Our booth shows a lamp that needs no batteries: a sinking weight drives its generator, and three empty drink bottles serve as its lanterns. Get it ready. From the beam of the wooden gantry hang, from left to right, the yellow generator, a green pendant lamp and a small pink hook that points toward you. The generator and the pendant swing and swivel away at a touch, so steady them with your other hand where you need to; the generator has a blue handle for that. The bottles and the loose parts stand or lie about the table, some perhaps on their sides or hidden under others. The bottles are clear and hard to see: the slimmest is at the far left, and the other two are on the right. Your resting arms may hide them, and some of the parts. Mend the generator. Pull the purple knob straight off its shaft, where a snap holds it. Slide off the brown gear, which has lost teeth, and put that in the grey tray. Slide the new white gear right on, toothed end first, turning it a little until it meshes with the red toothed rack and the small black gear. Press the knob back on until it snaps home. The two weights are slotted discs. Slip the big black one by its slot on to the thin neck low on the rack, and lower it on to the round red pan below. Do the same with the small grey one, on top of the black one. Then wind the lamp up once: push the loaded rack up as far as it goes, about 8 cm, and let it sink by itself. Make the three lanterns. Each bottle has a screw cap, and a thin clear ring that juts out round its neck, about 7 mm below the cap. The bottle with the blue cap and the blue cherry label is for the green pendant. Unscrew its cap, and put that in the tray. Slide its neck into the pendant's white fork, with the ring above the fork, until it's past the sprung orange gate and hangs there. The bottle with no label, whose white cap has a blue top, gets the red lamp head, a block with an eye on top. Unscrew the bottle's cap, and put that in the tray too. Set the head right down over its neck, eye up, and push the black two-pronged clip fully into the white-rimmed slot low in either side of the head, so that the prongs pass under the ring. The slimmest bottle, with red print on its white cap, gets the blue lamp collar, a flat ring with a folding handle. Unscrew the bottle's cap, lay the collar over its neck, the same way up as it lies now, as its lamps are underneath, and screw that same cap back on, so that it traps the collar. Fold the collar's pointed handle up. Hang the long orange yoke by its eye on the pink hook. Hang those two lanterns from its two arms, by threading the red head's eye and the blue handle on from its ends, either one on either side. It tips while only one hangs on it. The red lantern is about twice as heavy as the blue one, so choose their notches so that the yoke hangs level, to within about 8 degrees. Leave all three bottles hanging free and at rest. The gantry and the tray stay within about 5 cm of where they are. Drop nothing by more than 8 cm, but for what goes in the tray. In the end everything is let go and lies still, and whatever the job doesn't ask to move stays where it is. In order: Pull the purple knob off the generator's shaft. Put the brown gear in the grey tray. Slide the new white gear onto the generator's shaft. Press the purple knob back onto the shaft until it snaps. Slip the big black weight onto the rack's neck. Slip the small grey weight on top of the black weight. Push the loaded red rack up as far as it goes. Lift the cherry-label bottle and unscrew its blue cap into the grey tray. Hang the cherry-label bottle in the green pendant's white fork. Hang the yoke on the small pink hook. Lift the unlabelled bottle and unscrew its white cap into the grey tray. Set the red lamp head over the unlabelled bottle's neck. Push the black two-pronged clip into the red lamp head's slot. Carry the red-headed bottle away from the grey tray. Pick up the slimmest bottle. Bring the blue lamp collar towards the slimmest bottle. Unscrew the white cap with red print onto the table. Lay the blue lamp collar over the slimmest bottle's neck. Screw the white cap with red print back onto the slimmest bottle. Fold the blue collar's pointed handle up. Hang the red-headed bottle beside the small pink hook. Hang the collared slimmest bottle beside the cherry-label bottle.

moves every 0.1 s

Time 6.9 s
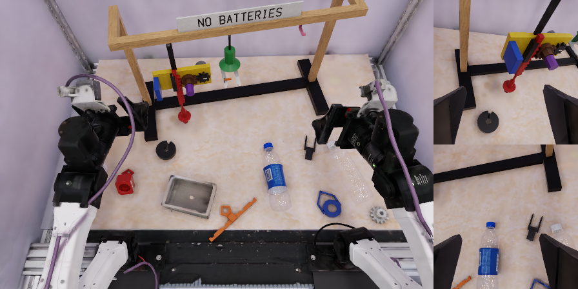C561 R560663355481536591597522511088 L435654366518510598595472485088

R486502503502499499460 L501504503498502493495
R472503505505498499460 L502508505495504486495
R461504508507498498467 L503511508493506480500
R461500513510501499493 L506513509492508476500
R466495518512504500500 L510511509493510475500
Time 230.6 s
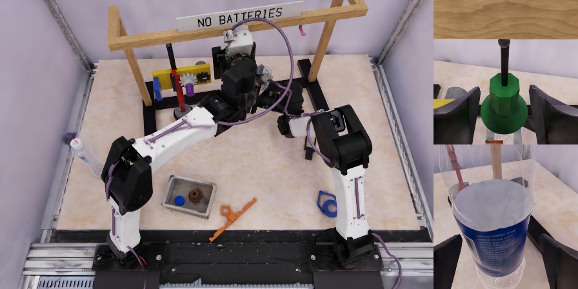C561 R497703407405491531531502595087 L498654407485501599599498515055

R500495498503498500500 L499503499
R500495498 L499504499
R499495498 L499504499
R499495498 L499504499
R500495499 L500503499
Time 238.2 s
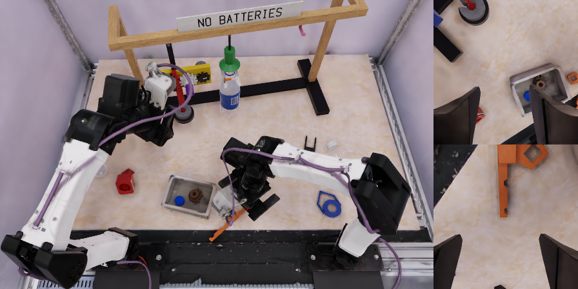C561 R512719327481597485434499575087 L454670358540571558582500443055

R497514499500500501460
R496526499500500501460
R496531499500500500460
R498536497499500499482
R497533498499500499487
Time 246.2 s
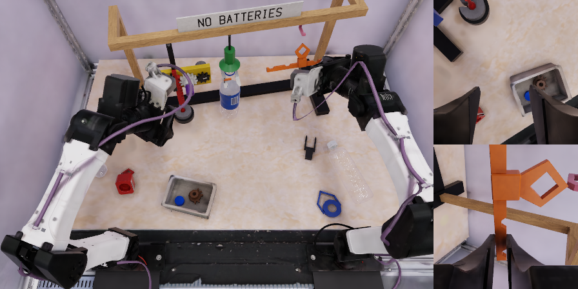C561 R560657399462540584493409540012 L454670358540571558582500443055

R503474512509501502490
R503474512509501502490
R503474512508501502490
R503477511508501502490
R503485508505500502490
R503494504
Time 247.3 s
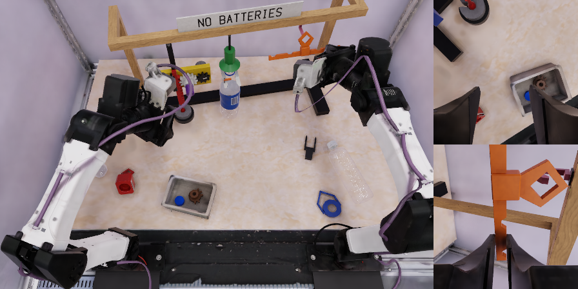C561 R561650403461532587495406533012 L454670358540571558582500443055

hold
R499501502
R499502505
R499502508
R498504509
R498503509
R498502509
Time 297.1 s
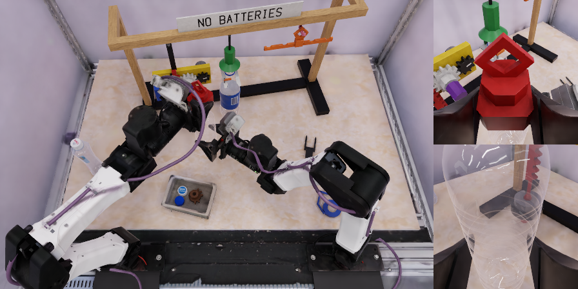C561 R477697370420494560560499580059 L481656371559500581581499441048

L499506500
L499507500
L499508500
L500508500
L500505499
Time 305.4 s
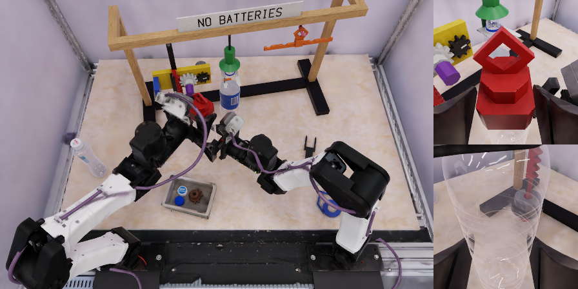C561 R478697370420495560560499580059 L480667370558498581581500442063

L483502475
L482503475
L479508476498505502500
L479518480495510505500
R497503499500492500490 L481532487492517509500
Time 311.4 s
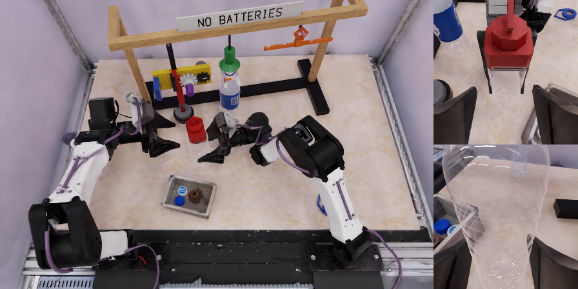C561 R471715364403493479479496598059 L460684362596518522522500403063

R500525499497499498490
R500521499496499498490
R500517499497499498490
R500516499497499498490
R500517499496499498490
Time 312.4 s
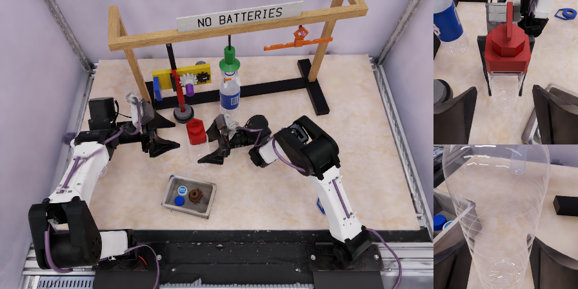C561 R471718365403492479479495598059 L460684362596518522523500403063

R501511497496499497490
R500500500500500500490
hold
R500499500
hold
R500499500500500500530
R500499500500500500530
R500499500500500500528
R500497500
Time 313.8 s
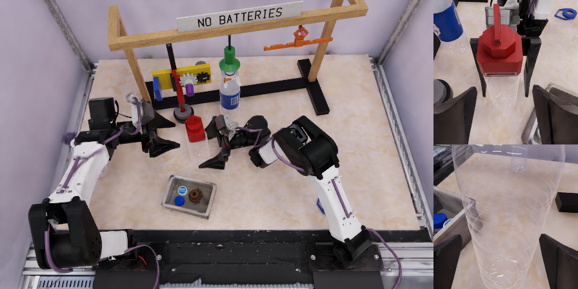C561 R471719365403493479479497598087 L460684362596518522523500403063

R500494500
R500494500
R500494500
R500494500
R500495500
R500495500
R500495500
R500497500
hold
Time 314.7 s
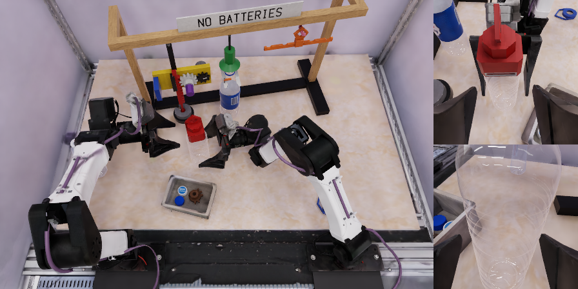C561 R470718365403492478479496598087 L460685362596518522523500403063

hold
hold
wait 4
R513496503 L505501503500500500525
R525491506 L510503506500499500525
R538486508499502499500 L514504509500499500519
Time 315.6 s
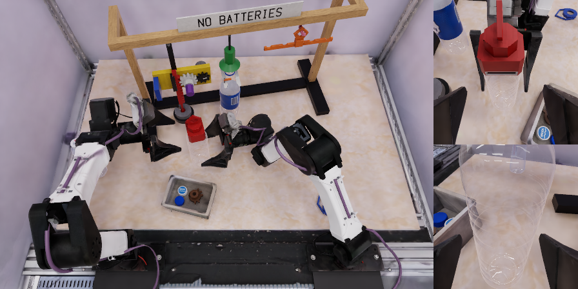C561 R474717366402492479480495598087 L461686362596518523523498403087

R544481508499504499500 L517503511
R534486502497510498500 L512498511503499500500
R522493497496516497500 L507497510503499500500
R511503495494521497500 L503498508
R506509499493525496500 L502499506
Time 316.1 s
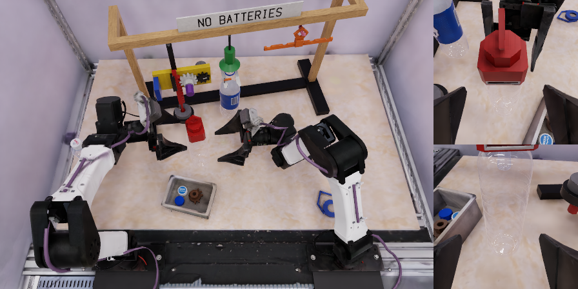C561 R487711367400494495495498600087 L464686363596518523524499403087

R504512503493527496500 L502500505
R505513504493528495500 L503500505
R509512505494529495500 L503500504
R513511506494530495500 L502500502
R517511506494530495500
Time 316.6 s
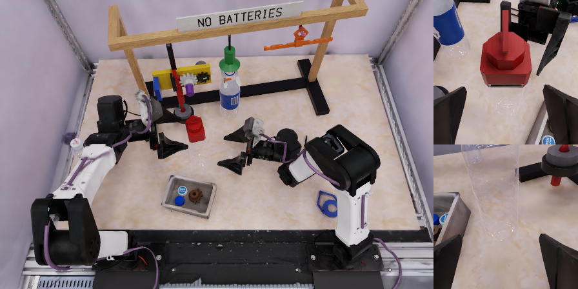C561 R491714364403499526525506597087 L465686364596518523524500403087

R519511506494530495500
R522511506494530495500
R525512506495530495500
R528512505494530494500
R531512505494530494500
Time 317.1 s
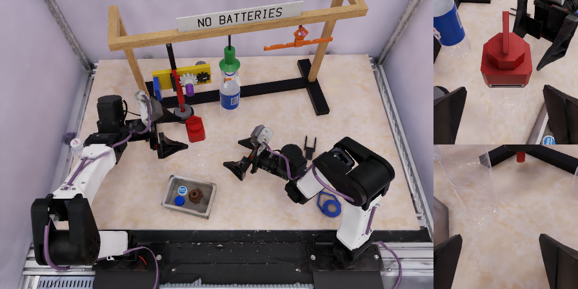C561 R500716364417507555556509583087 L465686365596518524524500403087

R533512504493530495500
R535512503493530495500
R538515502492530495500
R540516501492530495500
R543515501492530495500
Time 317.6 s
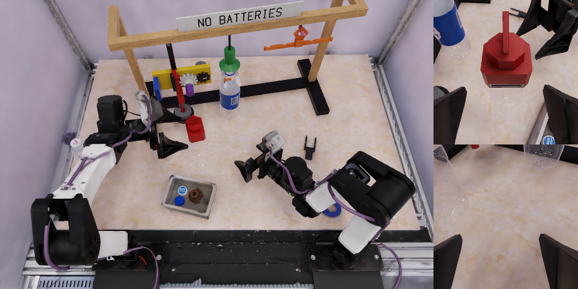C561 R512718363439514578579508560087 L465686365596518524524500403087

R544516500492530495500
R547516499491530495500
R549517498491530495500
R553519496491530495500
R555521495490530494500
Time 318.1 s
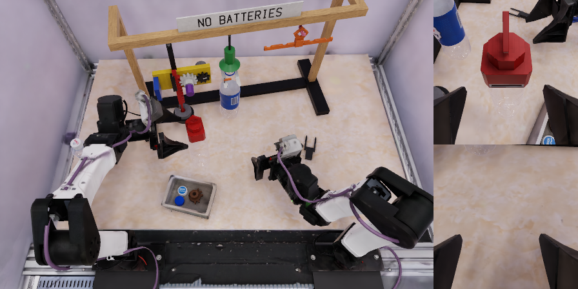C561 R528719363468521593595508531087 L465686365596518524524500403087

R556522494490529494500
R557520494491528494500
R547519494492522494500
R548520493492521494500
R546520494492520494500
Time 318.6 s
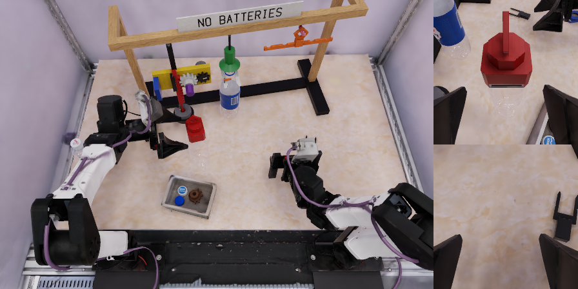C561 R541720361492526596600506507087 L465686365596518524524500403087

R546519493492520494500
R534516494493515495500
R529516494493513495500
R527515494494512496500
R526515494494512496500
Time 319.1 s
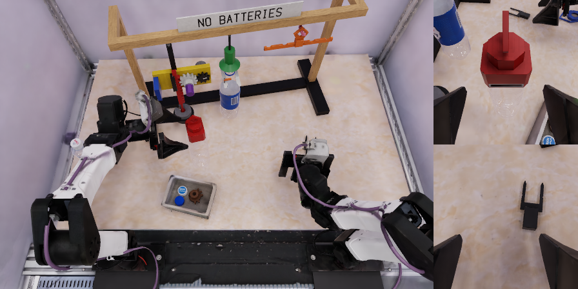C561 R553722360509531595599503490087 L465686364596518523524500403087

R524512494495511497500
R521511494496509497500
R520511495496508497500
R519511495496508496500
R518512495496508496500
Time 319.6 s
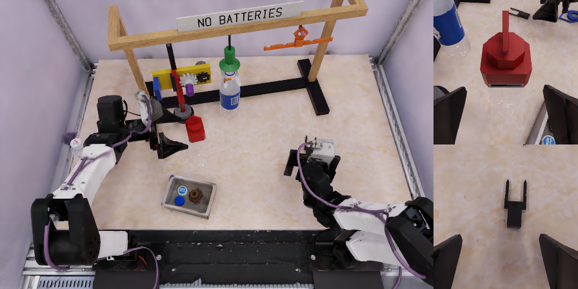C561 R558723360516532593598502482087 L465686364596518523524500403087

R517511495496508496500
R514510495496507497500
R512510495496505497500
R509508496497504498500
R508507496498504498500
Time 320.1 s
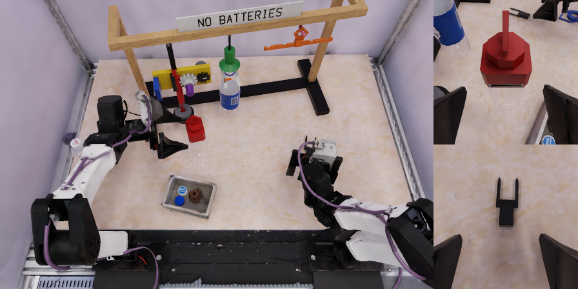C561 R560724359519533592598501479087 L465686364596518523524500403087

R507508496498503498500
R507508496497503498500
R506508497497503498500
R505506498498502498500
R503505499
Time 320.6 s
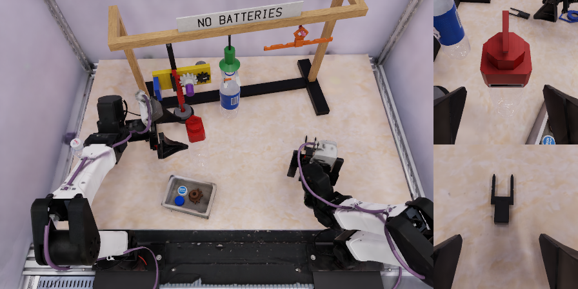C561 R562725359522535591597499477087 L465686364596518523524500403087

R502502499
hold
hold
R499498501
R499498501
R499498501
R499498501
R499498501
R499498501
R499498501
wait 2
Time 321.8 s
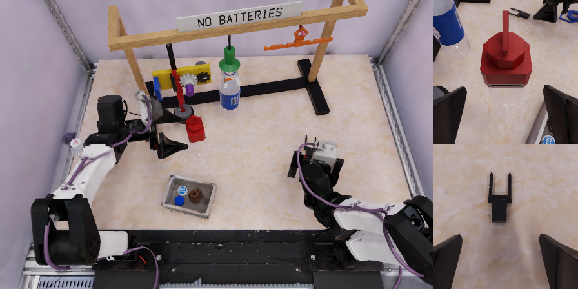C561 R562726358523535591597498476087 L465686364596518523524500403087

R500511508500501501460 L506500502
R501520514500502501460 L511501503
R501524516500501500464 L513502503
R498521517500499501491 L515503505
R494505521505498504494 L513506506
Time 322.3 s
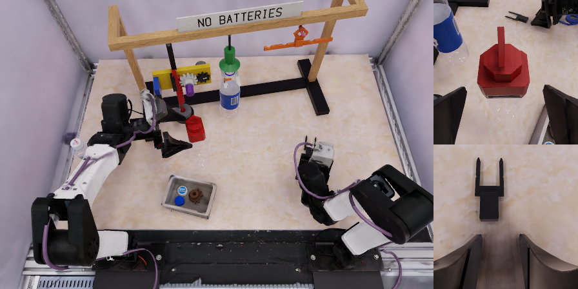C561 R565735361528538588596495472041 L468685365596517522522501403087

R493498524507498505500 L512508506
R492499521505497503500 L510509505
R492500519503496501500 L508508505
R492501517501495500500 L508508504
R493502516500495500500 L508508504
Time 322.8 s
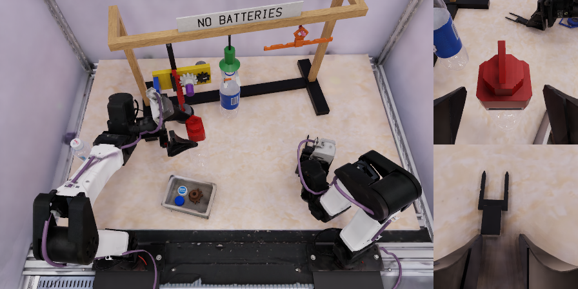C561 R566735366528534590596499470040 L472685366596517522523501403087

R493503516500495500500 L509509504
R493504515499496500500 L508508504
R493505514499496500500 L508508504
R493505510498496500500 L505508503
R493505507498496499500 L503507502
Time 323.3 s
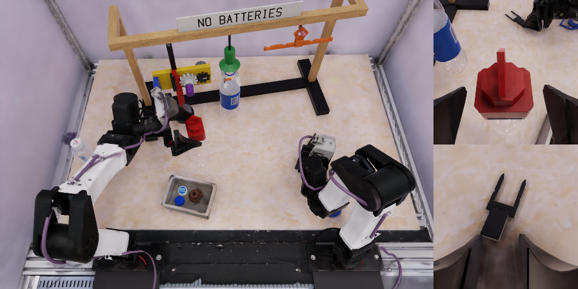C561 R566735370528533590595500470040 L474686366596517522523501403087

R493505504497495499500 L502508502
R493505504497496499500 L501507502
R493505504497496499500 L501508501
R493505504497496499500 L501507501
R494505503497496499500 L501507501
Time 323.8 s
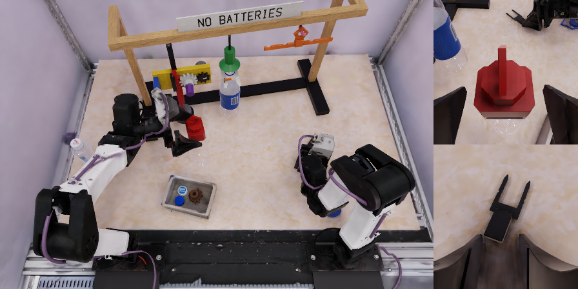C561 R565735371526533591596500472040 L474687366596518523524500403087

R496505501498497499500 L501504501
R498505499
R500505498
R500505498
R500505498
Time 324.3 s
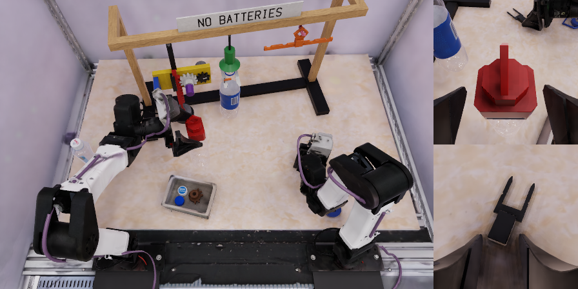C561 R564735371525533591597499474040 L474688367595518524524500403087

R500504497
R501502498498504500512
R501500499498508501512
R502499500498511501509
R506497498498515500500
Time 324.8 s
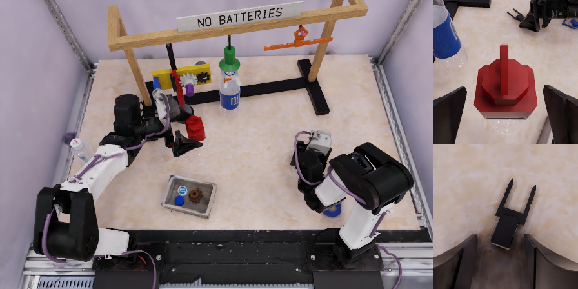C561 R564735373529534590595499470052 L474688367595518524524500403087

R506497498499516500500
R506497498499516500500
R507498498500517500500
R508498498500517500500
R508499498501517500500
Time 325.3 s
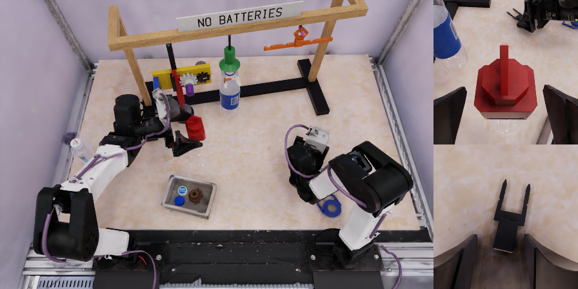C561 R564735374541536584590499456052 L474688367595518524524500403087

R508499498501518499500
R508499498502518499500
R507500498501518499500
R507499496501514499500
R506499495501510499500
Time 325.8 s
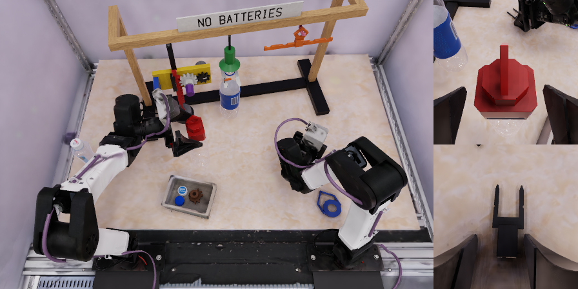C561 R565735376554537576582499443052 L474688367595518524524500403088

R506500493502506499500
R505500493502504498500
R505500493501503498500
R505500493501503498500
R504500494501503498500
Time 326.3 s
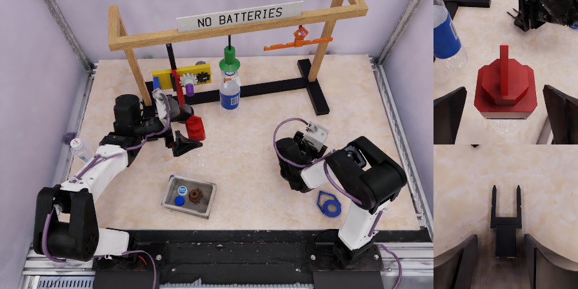C561 R565735375556536575580500440052 L474688367595518524524500403088

R504500494501502498500
R503499496
R502499498
hold
hold
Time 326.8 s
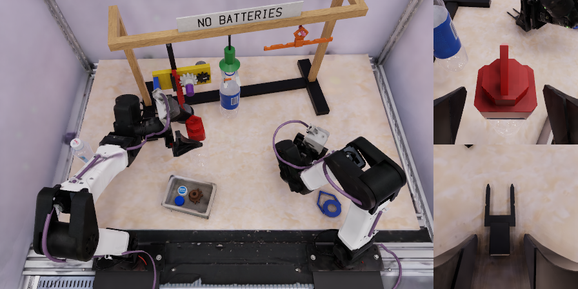C561 R566735374558534574579499439052 L474688367595518524524500403088

hold
R500499501500500500460 L500500500500501500460
R500499501500500500460 L500499500500501500460
R500499501500500500460 L500499500500501500460
R499499501500500500480 L501499500501501500460
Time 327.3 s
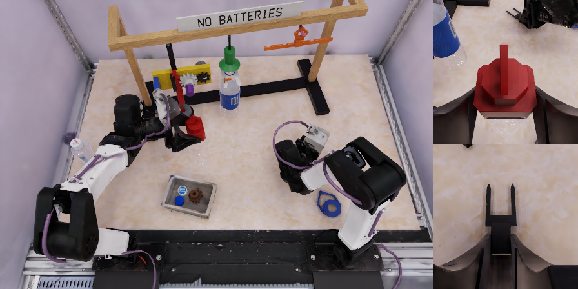C561 R566735374558534574579499439021 L474688366595518524524499403056

R499499501500500500480 L501498500501501500460
R499499501500500500480 L501498501501501500460
L501498501
L501498501
L501498501
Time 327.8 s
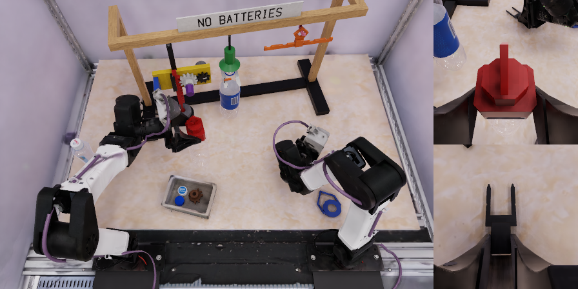C561 R566735374558534574579499439021 L474688366596518523524500403056

L500498501
L500498501
L500498501
L500498501
L500498501
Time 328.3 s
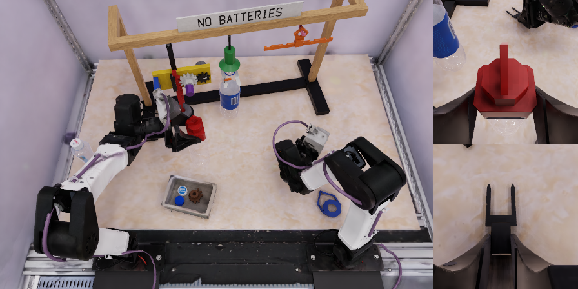C561 R566735374558534574579498439021 L474688367596518523523499403056

hold
hold
hold
hold
R498479501500498501490
R497459501500496501490
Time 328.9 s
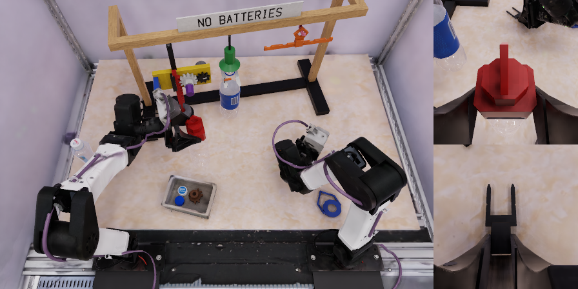C561 R567734373558535573579497439021 L474688367596518523523499403056

R489450502501488501490
R480449506503481502490
R475467505501474500490
R473483502498470498490
R472490500498468497490
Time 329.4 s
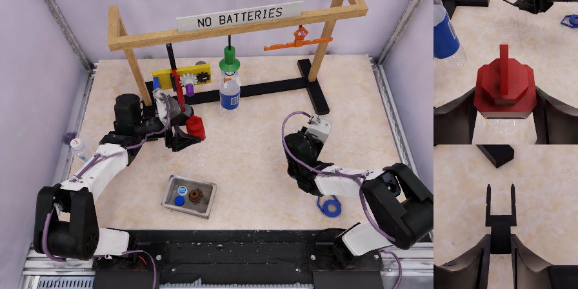C561 R562720374544535583589500454021 L474688367596518523523500403056

R470486502501468499490
R468481505503467501490
R468478506505467502490
R468478506505467502490
R469478505505467501490
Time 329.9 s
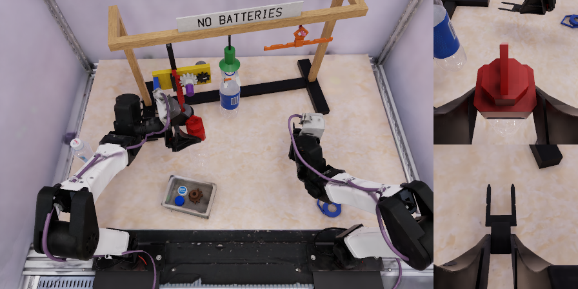C561 R553717373512538592599498488021 L474688367596518523523500403056

R468478504505467501490
R468478503505466501490
R468478502505466501490
R468477503505466501490
R466473503506466502490
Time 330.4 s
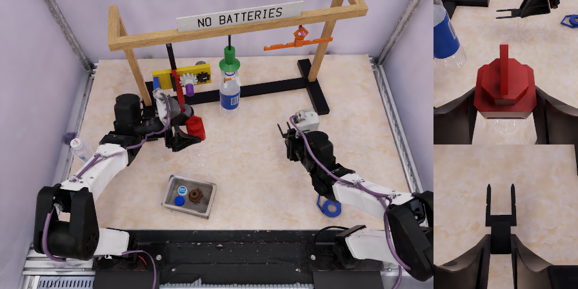C561 R545714373481541589598499521021 L474688367596518523523500403056

R464467505508465503490
R464464505509465503490
R465465503509465503490
R465468502508465503490
R466472501507465502490
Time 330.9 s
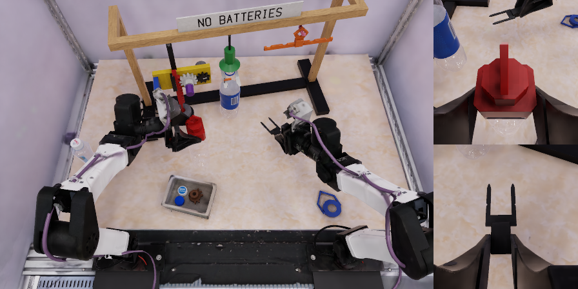C561 R534707374448539576582501557021 L474688367596518523523500403056

R467475500506465502490
R468474498506464502490
R468474498507464503490
R469474497507464503490
R470476495507465503490
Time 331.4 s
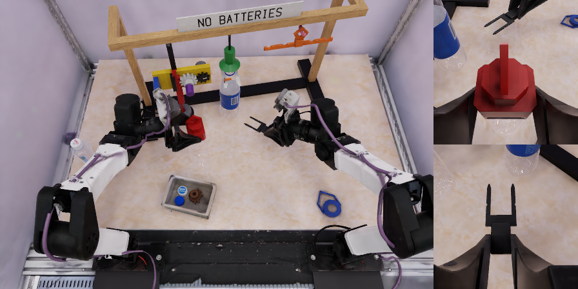C561 R525702375426539555560502580021 L474688367596518523523500403056

R472476494506465503490
R473476494506465503490
R474477493506465504490
R475479492505465504490
R475481489504465504490
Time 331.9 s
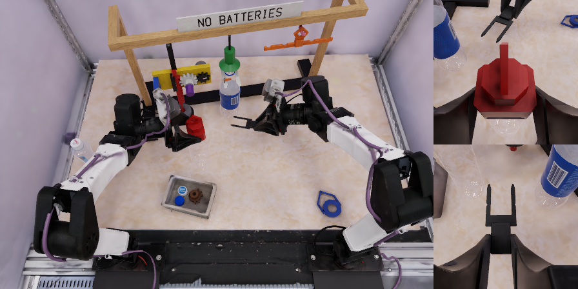C561 R515695376410538523525501597021 L474688367596518523523500403056

R475481488503465504490
R476482486503465505490
R473485482501468505490
R474489479500473506490
R476491478499479506490
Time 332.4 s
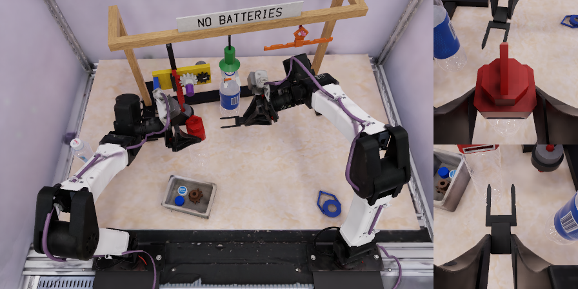C561 R508691377408540496495499600021 L474688367596518523523500403056

R482490482499484507490
R484489487500489507490
R485489491501492508490
R484491493501494508490
R483490495501495508490
